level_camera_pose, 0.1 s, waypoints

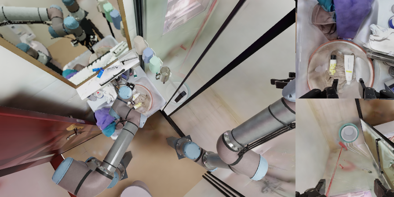R 582 617 227, -16 89 44, -94 -1 -33, 88. L -144 1123 248, -5 99 11, -62 -12 78, 40. Camera 1459, 0 98 21, 100 0 0
R646654307484589544406499467088 L464781312495599511438488578040

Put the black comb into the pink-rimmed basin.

L454753320495599515438485577041
